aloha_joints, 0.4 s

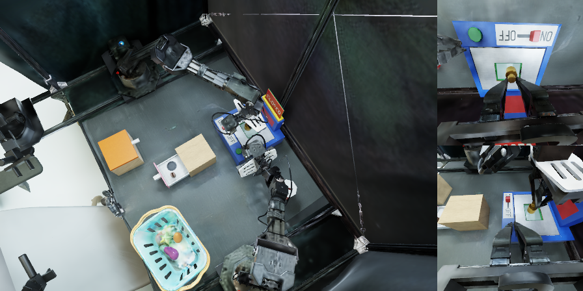R joints -46 6 38 96 37 -124, 215 -71 128, 1 85 -52, 100 -1 1, 0. L joints 32 41 -38 0 86 118, 294 9 109, 0 0 -100, -6 100 0, 18. Camera -33 -301 1193, 15 26 -95, 86 -50 0
[0.565, 0.712, -0.656, -0.003, 1.492, 2.051, 0.30, -0.797, 0.101, 0.668, 1.668, 0.643, -2.164, 0.00]

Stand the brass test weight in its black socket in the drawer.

[0.565, 0.709, -0.672, -0.003, 1.509, 2.051, 0.19, -1.014, 0.200, 0.590, 1.739, 0.918, -2.308, 0.00]
